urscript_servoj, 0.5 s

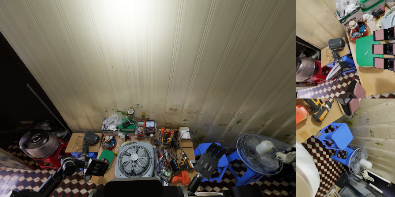R joints 95 -78 -132 -109 -91 86 63, 350 -470 397, 93 2 -37, 1 -100 -2, 117, tips -37 84 167, 68 210 227, 65 238 202, 64 257 170. L joints 52 49 130 103 97 77 88, 385 411 246, -34 28 -90, -71 55 44, 70, tips -26 -97 160, -15 -170 180, -22 -193 156, -21 -210 126. Camera -48 -41 1521, 69 -2 -73, -4 -100 -1
servoj([1.6530, -1.3681, -2.3069, -1.9091, -1.5816, 1.5034, 1.1079]) # right
rq_move(0) # right
set_thumb([-0.037, 0.084, 0.167]) # right
set_index([0.068, 0.210, 0.227]) # right
set_middle([0.065, 0.238, 0.202]) # right
set_ring([0.064, 0.257, 0.170]) # right
servoj([0.9096, 0.8542, 2.2658, 1.7928, 1.6941, 1.3477, 1.5344]) # left
rq_move(108) # left
set_thumb([-0.026, -0.097, 0.160]) # left
set_index([-0.015, -0.170, 0.180]) # left
set_middle([-0.022, -0.193, 0.156]) # left
set_ring([-0.021, -0.210, 0.126]) # left

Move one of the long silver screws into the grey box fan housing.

servoj([0.7664, 0.9888, 2.3571, 1.5805, 1.6705, 1.4855, 1.4931]) # left
rq_move(110) # left
set_index([-0.016, -0.170, 0.180]) # left
set_middle([-0.022, -0.192, 0.155]) # left
set_ring([-0.022, -0.209, 0.125]) # left
